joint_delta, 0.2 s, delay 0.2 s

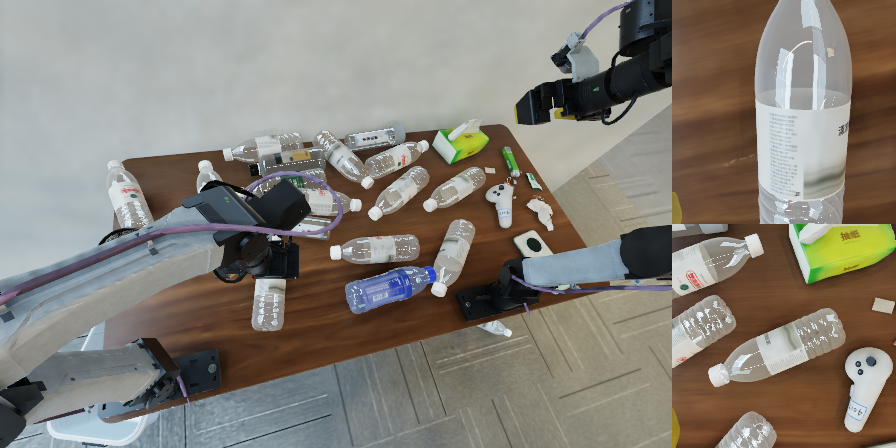R joints -13 77 98 -83 -7 -11, 276 -408 322, 48 1 -88, 0 -100 -1, 94. L joints -58 78 58 -62 -5 -46, 146 159 126, 15 -7 -99, -20 -98 4, 86. Camera -69 145 687, 43 -23 -87, -24 -96 13

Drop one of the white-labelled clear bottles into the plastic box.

L468526497500491468499
